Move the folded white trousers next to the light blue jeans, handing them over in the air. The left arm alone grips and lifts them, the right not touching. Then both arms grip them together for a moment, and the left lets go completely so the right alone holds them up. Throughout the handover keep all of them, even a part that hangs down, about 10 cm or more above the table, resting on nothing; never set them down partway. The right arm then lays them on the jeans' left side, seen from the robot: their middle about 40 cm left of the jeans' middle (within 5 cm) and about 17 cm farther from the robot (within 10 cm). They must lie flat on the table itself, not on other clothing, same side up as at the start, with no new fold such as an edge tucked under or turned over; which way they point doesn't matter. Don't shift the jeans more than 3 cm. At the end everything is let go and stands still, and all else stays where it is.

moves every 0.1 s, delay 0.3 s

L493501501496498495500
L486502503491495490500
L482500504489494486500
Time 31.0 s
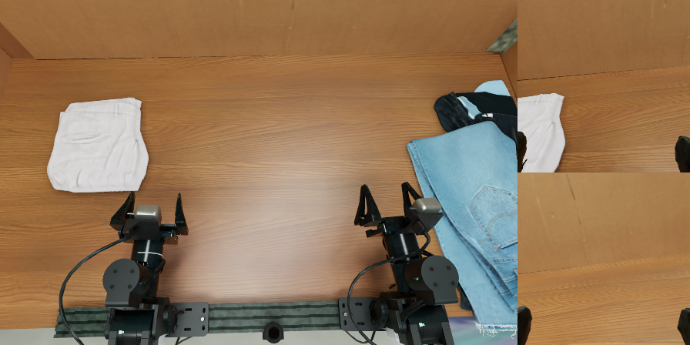C569 R563648299488500599598518512088 L445654298501510600599511498088

L483489505491494483500
L483484506494494481500
L483485507494494480500
L482487508494493479500
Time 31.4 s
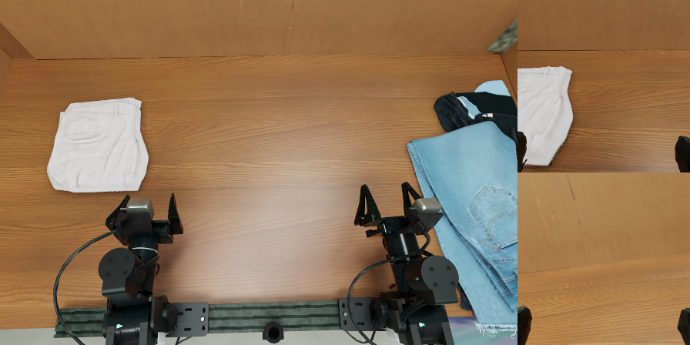C569 R563648299488500599598518512088 L438660299493525597600500507088

L482487509495493478500
L480487509496492478495
L479487509497491477495
L477488509498491478500
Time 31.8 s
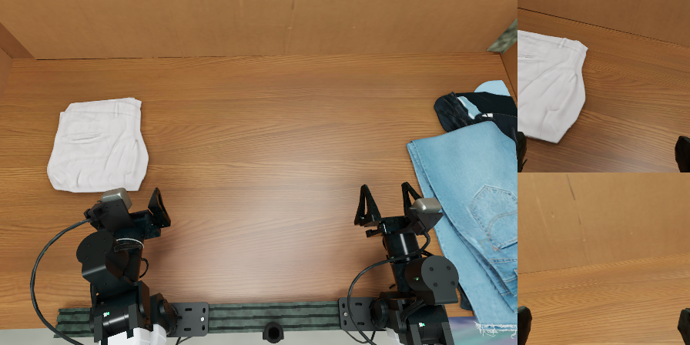C569 R563648299488500599598518512088 L430662300489539591596481520088

L476488509499491478500
L475489509500490478500
L474489509501490478500
L473489508502490478500
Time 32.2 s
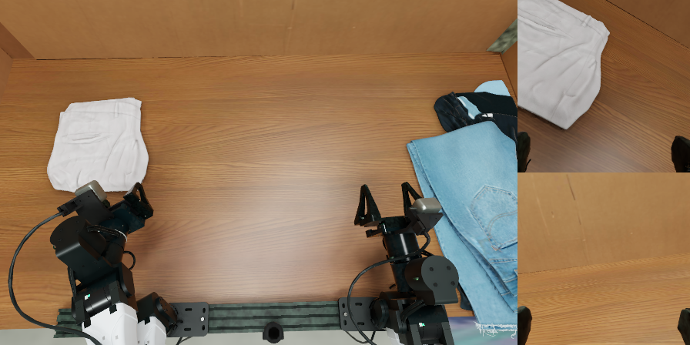C569 R563648299488500599598518512088 L421664301487550585585461536084

L471490507502490478500
L471492505503489478500
L469491505504489479500
L469493504504489479495
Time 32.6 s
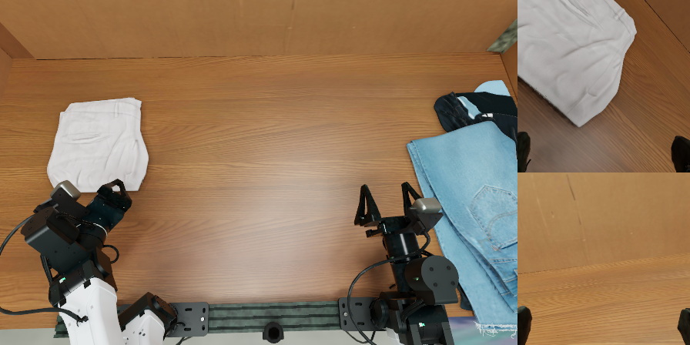C569 R563648299488500599598518512088 L412668301489559580566444550084

L468494503505489479495
L467494501506488480500
L466495499506488480500
L468496499506489481500
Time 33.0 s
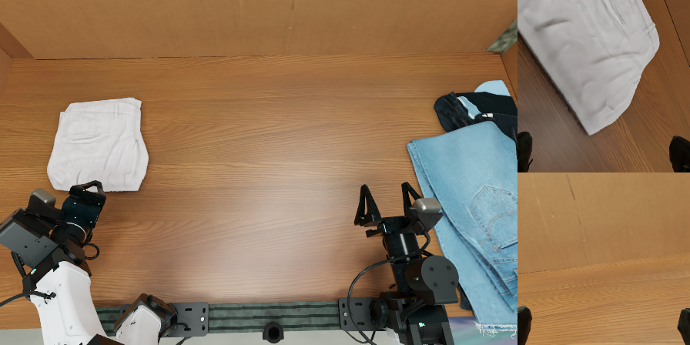C569 R563648299488500599598518512088 L401671300490562578542432560079

L471495499506490483500
L476494500506492486500
L483490502506496492500
L485490503506497494500
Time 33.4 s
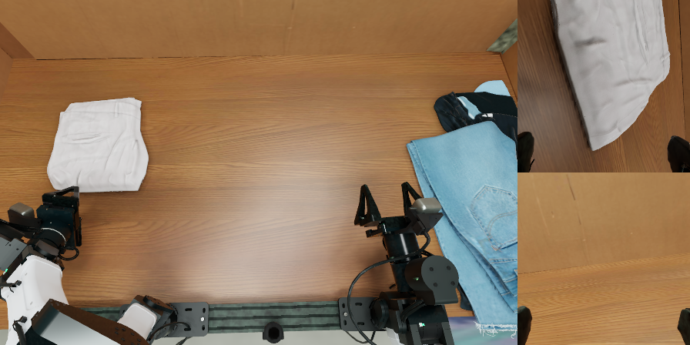C569 R563648299488500599598518512088 L391674297492563577516424564079

L485490502506497495500
L484492501505497495500
L485491502505497496500
L486491502504498497500
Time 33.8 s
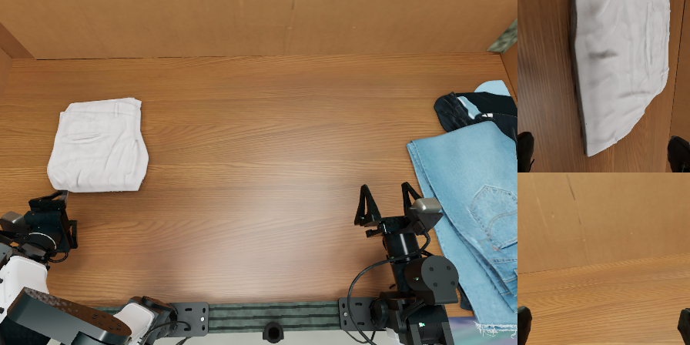C569 R563648299488500599598518512088 L388676296494562578504422563079

L486491502504498497500
L485491502504497497500
L486491502504498498500
L489490503504499499500
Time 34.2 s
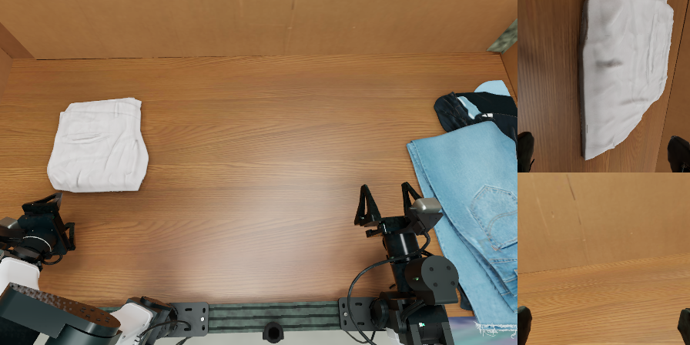C569 R563648299488500599598518512088 L385677295494562578497421562079

L491489504504500500500
L492489504504500501500
L492489504503500501500
L492490504503500501500
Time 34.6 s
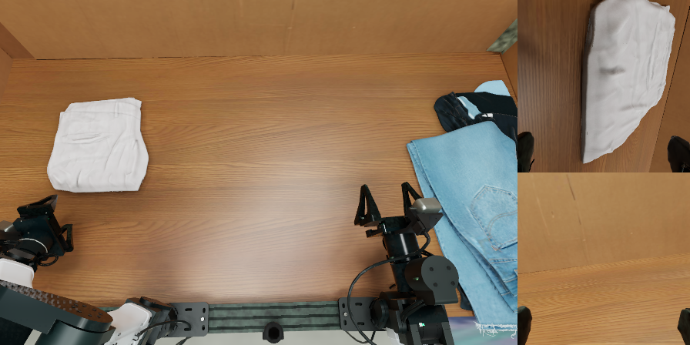C569 R563648299488500599598518512088 L384677294494561579493421561079

L492489504503501502500
L494492503503501501500
L497495502
L499498501
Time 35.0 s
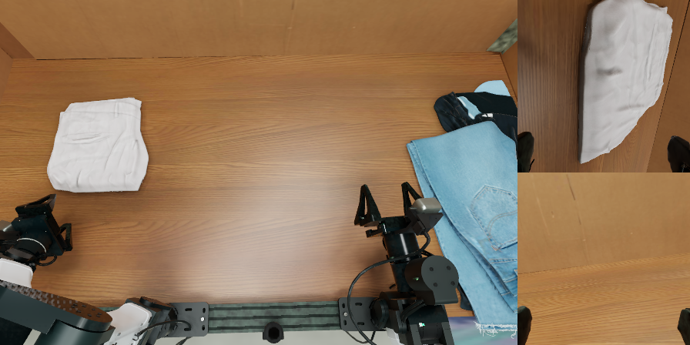C569 R563648299488500599598518512088 L382676295494560579493420560079

hold
hold
hold
hold
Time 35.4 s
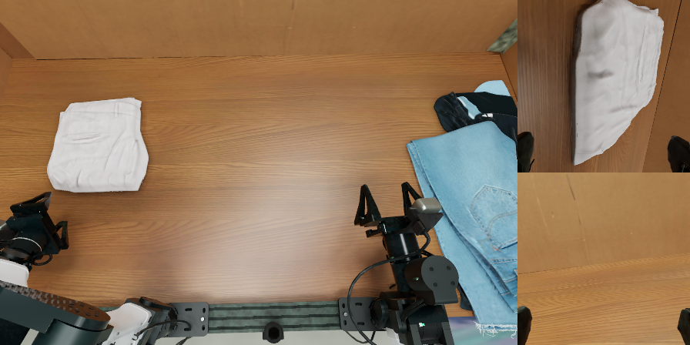C569 R563648299488500599598518512088 L382674295494559581493419558079

hold
L501513506500501501487
L501525513500502501487
L505537516499502499484
L513546516497502495489
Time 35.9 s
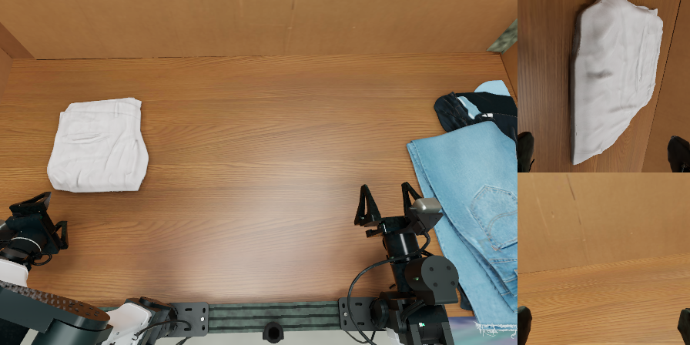C569 R563648299488500599598518512088 L381674296493558581494419558072

L515550515496501493481
L513550514496499494485
L513537507495498494493
L513530507495498494489
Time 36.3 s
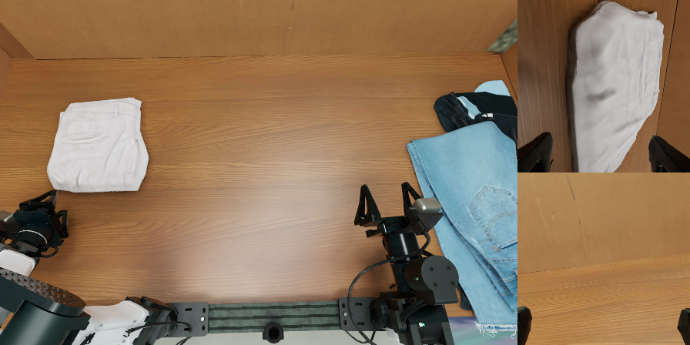C569 R563648299488500599598518512088 L378684303494556583500417556049

L509524512496498496489
L509522517496498496494
L507516517496498496500
L502508516498497498500
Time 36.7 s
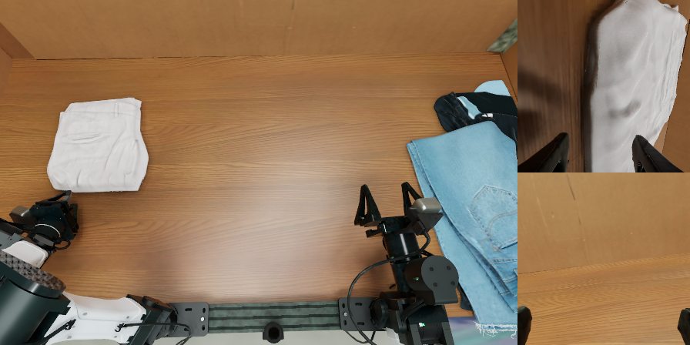C569 R563648299488500599598518512088 L379692307496556582499417556032

L499503515499497500500
L500502514
L500501512
L500502511
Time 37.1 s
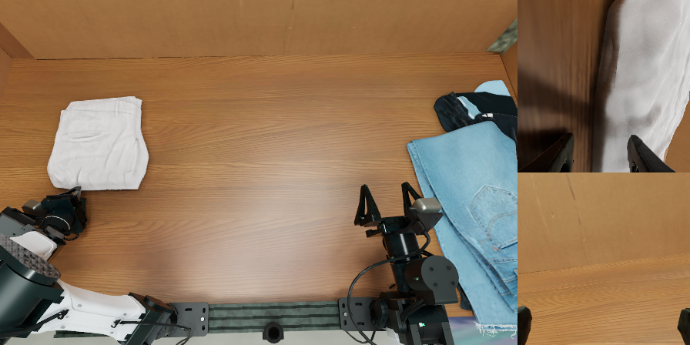C569 R563648299488500599598518512088 L381696312497558581496419558031

L500502509
L500504508498498500485
L500506508499499500485
L500507506499499500477
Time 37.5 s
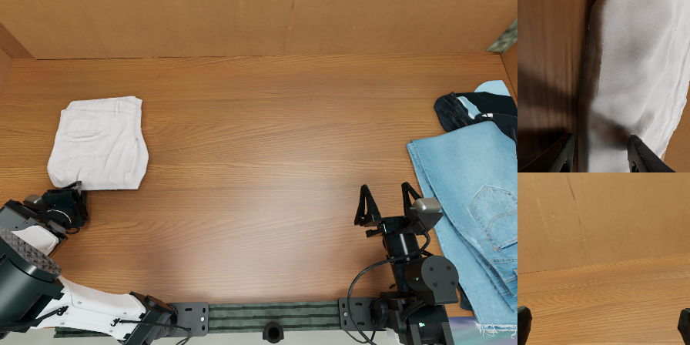C569 R563648299488500599598518512088 L381696315497558581496419558031

L502507504498499499483
L504507502497499499500
L504507501497498499500
L504506501497498499500
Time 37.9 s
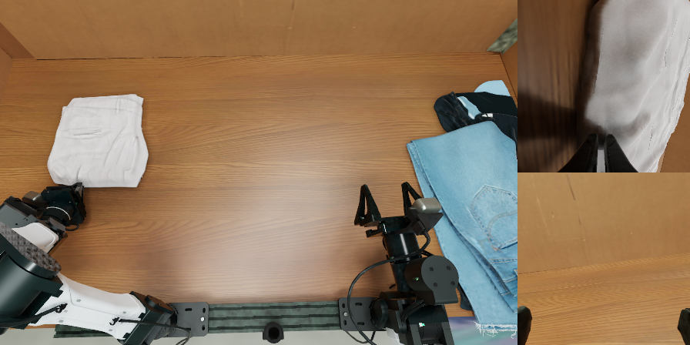C569 R563648299488500599598518512088 L380696317496557582497418557000

L505506501497499499500
L504506500
L504506500
L504505499
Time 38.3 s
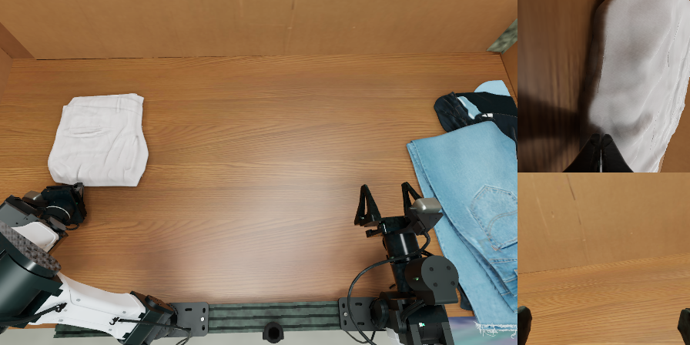C569 R563648299488500599598518512088 L380696317496558582496418558000

L504505499
L503504498
L503504498
L503504498
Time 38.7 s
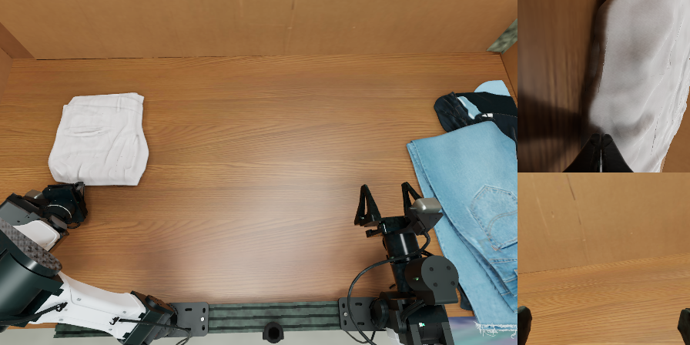C569 R563648299488500599598518512088 L380696318496558581496419558000

L503504498
L503504498
L503503498
L503503498
L503503498
L503503498
L502503498
L502502499
L496493502502500502500
L495492502503500502500
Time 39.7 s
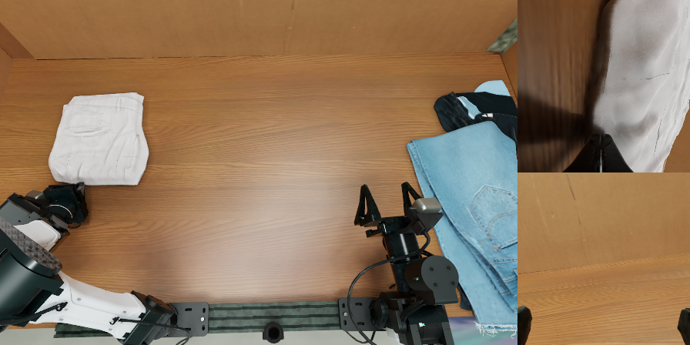C569 R563648299488500599598518512088 L382699316497561579494421561000

L496492502503500502500
L496486501502500502524
L497480500502500501524
L497482496502499501524
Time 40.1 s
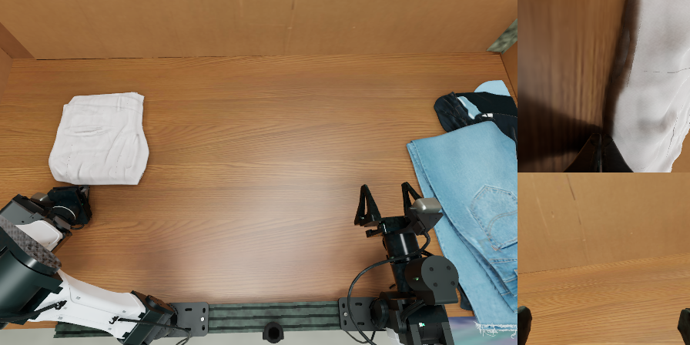C569 R563648299488500599598518512088 L382699317497561579494421561000

L495489492501499502509
L495493492
L496497492
L496497500
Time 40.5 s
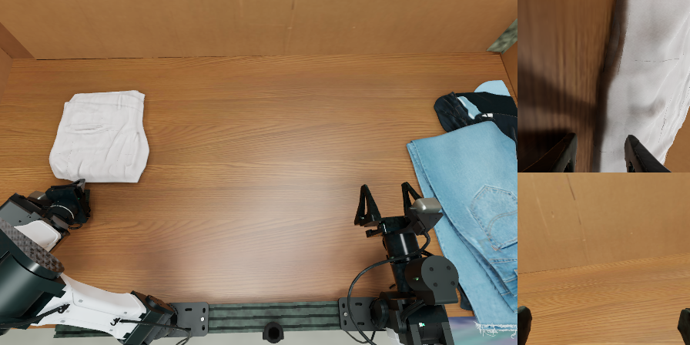C569 R563648299488500599598518512088 L382696316498560580494420560031

L495498506
L495498508
L494498510
L493498512
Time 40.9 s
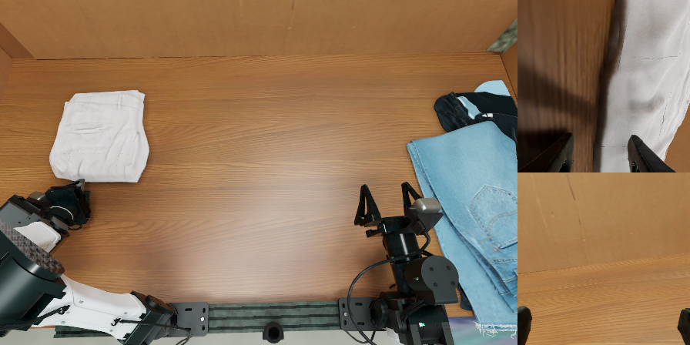C569 R563648299488500599598518512088 L382696316497560580495420560031

L493498513
L492498514
L493498512
L492500512501499501484
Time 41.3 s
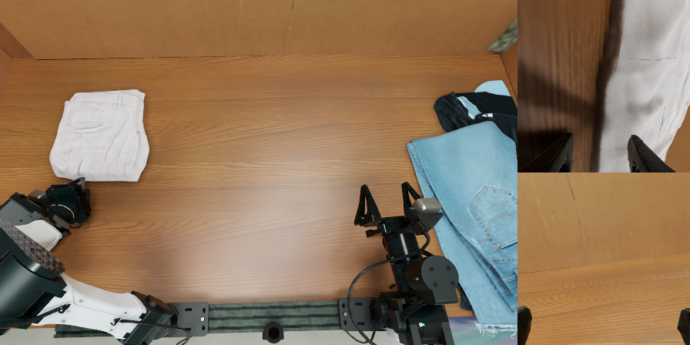C569 R563648299488500599598518512088 L382696318497560580495420560031

L493502511501498501484
L492499510501499501476
L491496507501498501484
L490494506
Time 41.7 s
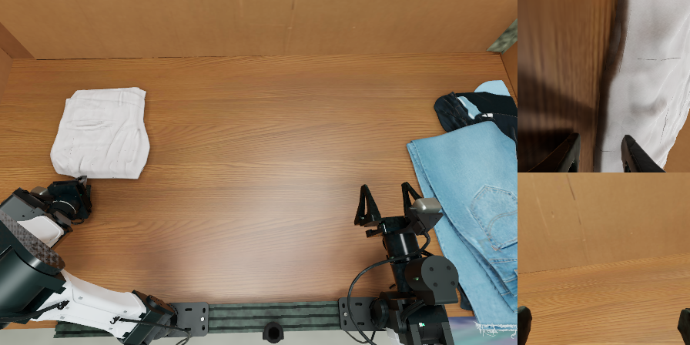C569 R563648299488500599598518512088 L383698320497560580495420560016

L490493506
L490493506
L490493506
L492494505
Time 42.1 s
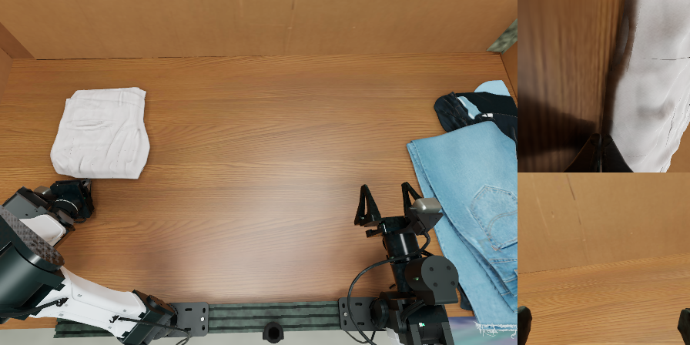C569 R563648299488500599598518512088 L383699320497560580495420560000

L495496503
L497499502
L498499501
hold
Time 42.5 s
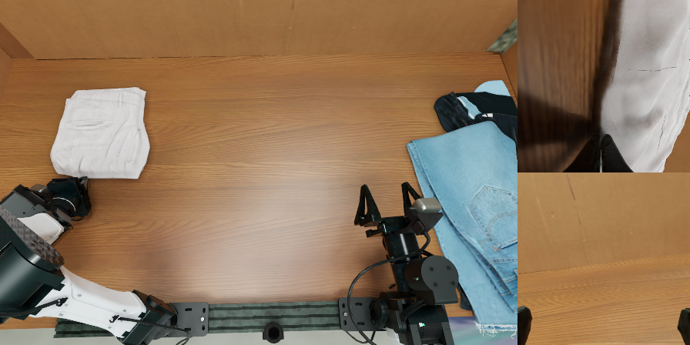C569 R563648299488500599598518512088 L381697322496559580495420559000

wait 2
L499497499500502500518
L498495497500503500518
L498493496500503501525
L499490497502504502514
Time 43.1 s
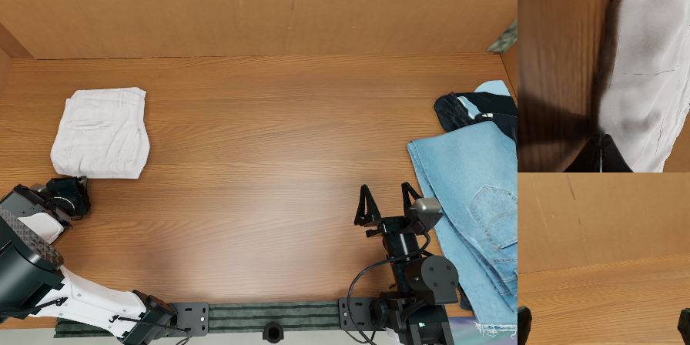C569 R563648299488500599598518512088 L381697322496560580495420559006

L499491502501503502507
L499494505
L499494505
L498496506
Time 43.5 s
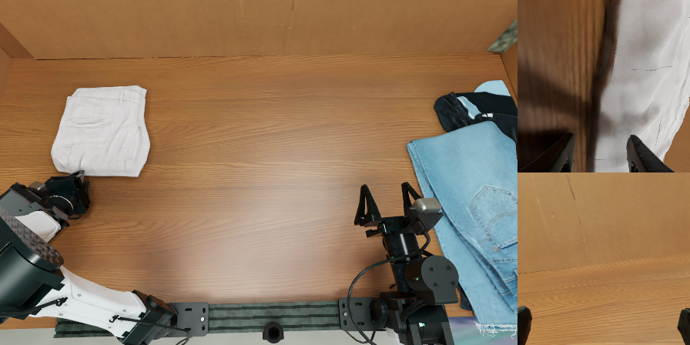C569 R563648299488500599598518512088 L381696322499560580496420560030

L501498507
L501499509
L502501509
L502503506
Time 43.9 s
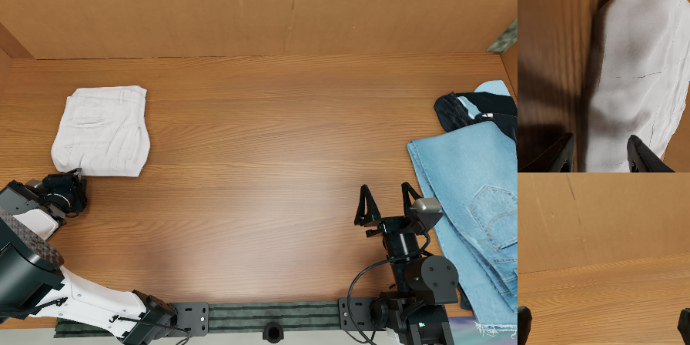C569 R563648299488500599598518512088 L379695324497559581497419559031

L502505505499499498485
L502506506500500499485
L503504505500501499477
L503503503500501499483
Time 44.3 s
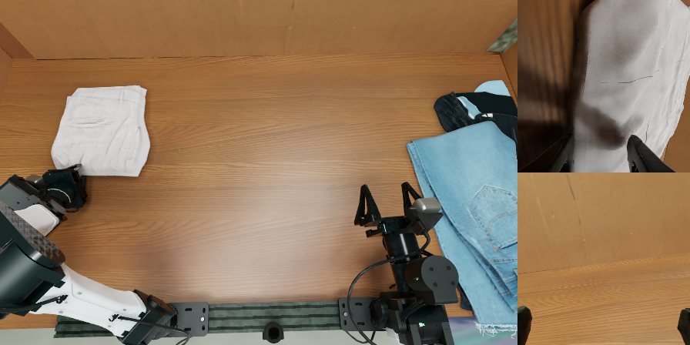C569 R563648299488500599598518512088 L379695326497560580497420560023

L503502502500500499491
L502502500499500499492
L502503500499500499492
L502502500
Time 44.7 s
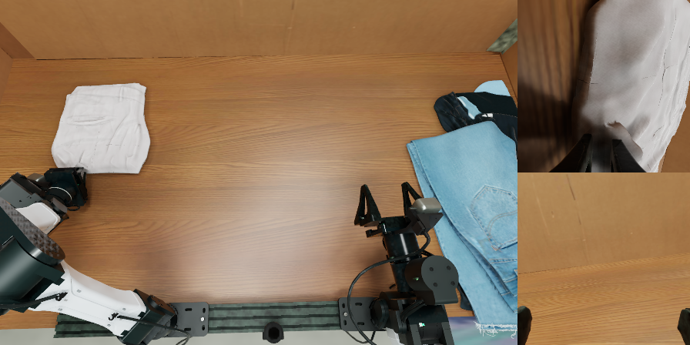C569 R563648299488500599598518512088 L379695328497559581498419559009

L502502500
L502502500
L502502500
L502502499
L501502499
L501502499
L501502499
L501502499
L501502499
L501502499
L501502499
hold
L501500497500500499514
L501499495500500499514
L501498492500500500519
L500497489501500501510
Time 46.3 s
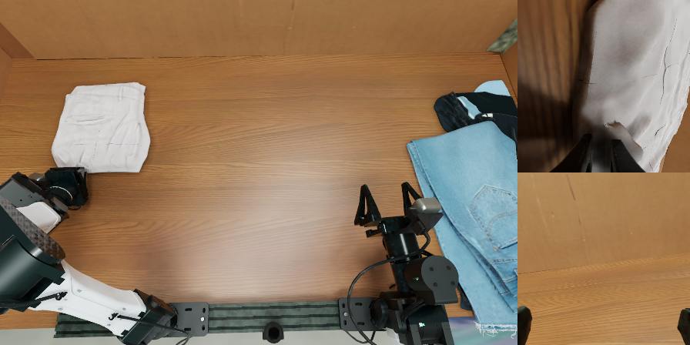C569 R563648299488500599598518512088 L379696328497559580497420559011

L500497495501501501505
L501496502
L501496503
L498496505
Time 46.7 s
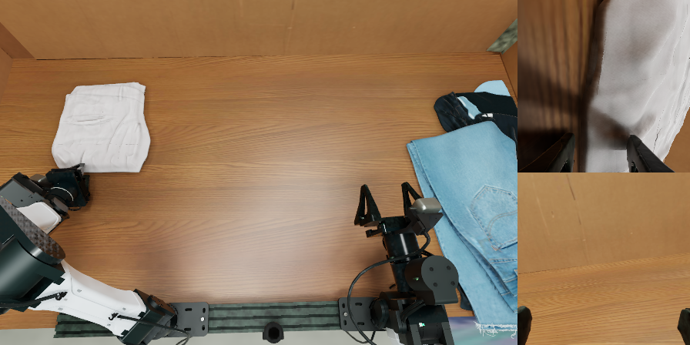C569 R563648299488500599598518512088 L380696327498560580496420560030

L498496508
L498496510
L498496511
L498496510
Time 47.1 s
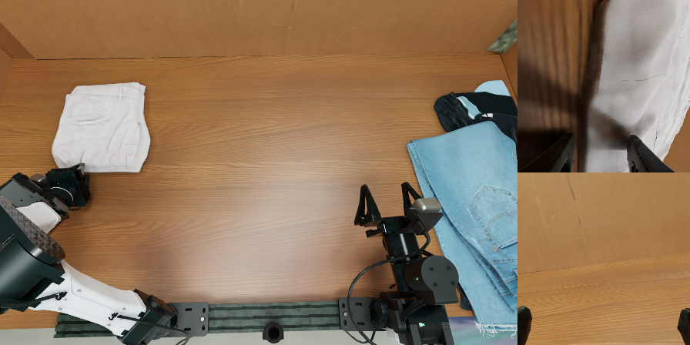C569 R563648299488500599598518512088 L380696328498560580495420560030

L498498509501500502485
L498500508501500502485
L498500506501500502477
L498499504501500502483
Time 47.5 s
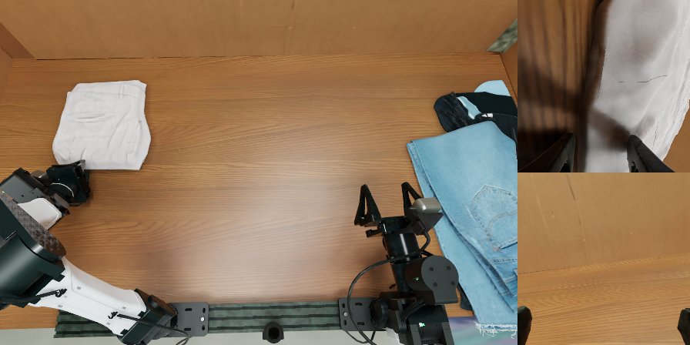C569 R563648299488500599598518512088 L380697330499560580495420560023

L498498503501500502491
L497498502501500502492
L497498502501500502492
L497498501
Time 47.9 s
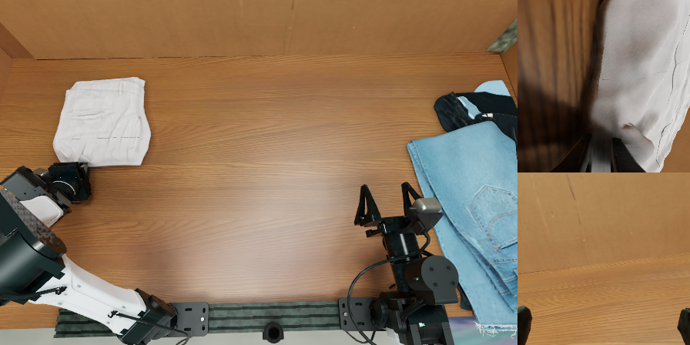C569 R563648299488500599598518512088 L380697331499560580496420560009

L497498501
L497499501
L497498501
L498498500
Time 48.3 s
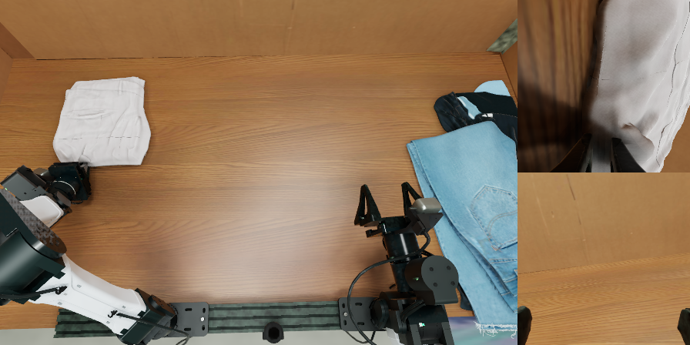C569 R563648299488500599598518512088 L380697332499560580496420559009

L498498500
L498498500
L498499500
L498498500
L499499500
L498499500
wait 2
R498493501500500504500 L499484503503500501492
R496486502499499508500 L499469507507500500492
R495480502499499511500 L499458509509500501492
R495472502501500513500 L499444511512500501492
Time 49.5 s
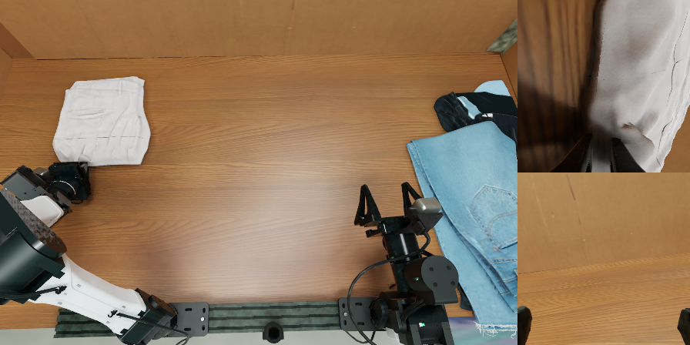C569 R563648299488501599598519512088 L380697332499559581497419559009

R495469502502500514500 L500434513514500502492
R496471503501501514500 L503432514515501501492
R496471504501501514500 L506430515515502501492
R495471505501501515500 L509430516515503501492
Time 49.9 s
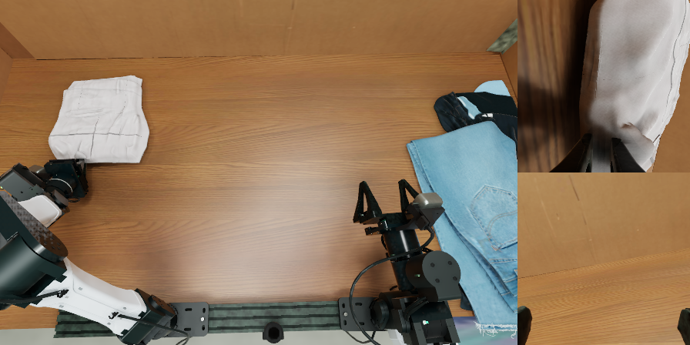C569 R561644300485502599595528513088 L379690333497555583496417555009

R495472505501501515500 L510429516515503501492
R495472506501501515500 L514427516515504500492
R495472506500501515500 L517426515514504501492
R494472506500501515500 L519426515514505501492
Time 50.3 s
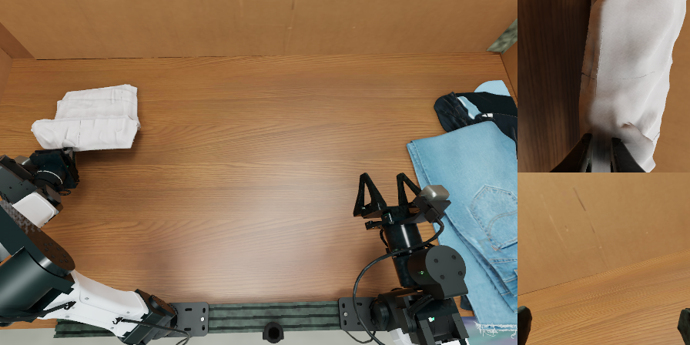C569 R559638301484502599591540514088 L379677336494548588495412548009

R493472507501501515500 L522426514514505501492
R493472508501501515500 L524425513514504502492
R493474508500501515500 L525425511514504502492
R492474508500501515500 L526422511514503503492
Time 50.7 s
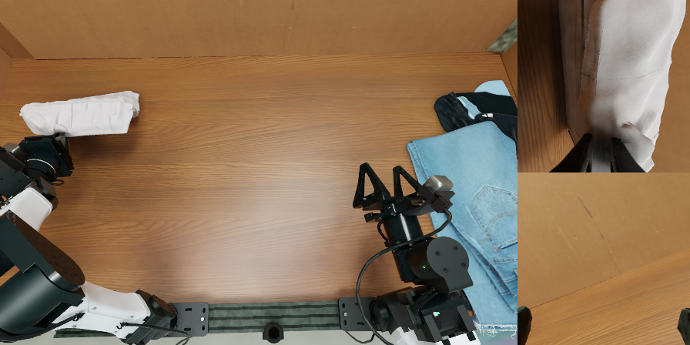C569 R556632303483501599585551514088 L382664340494542591494409542009

R491473508501500515500 L527421510514503504492
R491473509501501515500 L529423508513503504492
R490474509500501515500 L533427506512502503492
R489474510500500516500 L535429504513502503492
